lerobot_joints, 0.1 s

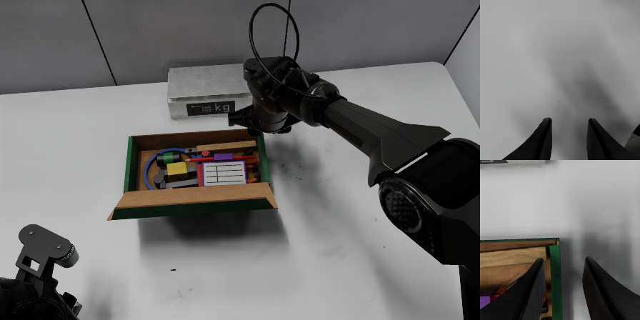R joints 27 126 -102 -13 53 36, 466 -106 83, 36 -2 -93, -3 -100 1, 27. L joints -13 67 -20 -5 35 16, 171 235 72, 19 -12 -97, -51 -86 1, 24. Camera 12 -8 677, 54 -6 -84, -10 -99 0
{"right_j1.pos": 26.6, "right_j2.pos": 126.0, "right_j3.pos": -102.3, "right_j4.pos": -13.5, "right_j5.pos": 52.6, "right_j6.pos": 35.9, "right_grip.pos": 27, "left_j1.pos": -13.3, "left_j2.pos": 66.9, "left_j3.pos": -19.5, "left_j4.pos": -4.8, "left_j5.pos": 35.1, "left_j6.pos": 15.8, "left_grip.pos": 24}

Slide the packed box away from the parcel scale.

{"right_j1.pos": 26.9, "right_j2.pos": 128.4, "right_j3.pos": -99.1, "right_j4.pos": -15.1, "right_j5.pos": 46.8, "right_j6.pos": 38.5, "right_grip.pos": 28, "left_j1.pos": -13.3, "left_j2.pos": 66.9, "left_j3.pos": -19.5, "left_j4.pos": -4.8, "left_j5.pos": 35.1, "left_j6.pos": 15.8, "left_grip.pos": 25}
